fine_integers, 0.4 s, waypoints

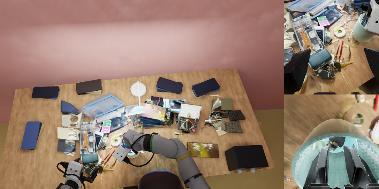R 244 97 49, -5 4 -100, 68 73 0, 22. L 164 269 176, 75 -33 -57, -39 -92 3, 82. Camera 35 49 1030, 45 -2 -89, -6 -100 -1
24366,9672,4948,-11278,-28651,-299,2152,16439,26872,17575,25670,-4940,13280,8179

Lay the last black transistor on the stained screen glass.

24611,9274,5938,-11336,-28731,-135,2229,16436,26875,17578,25674,-4947,13280,8180
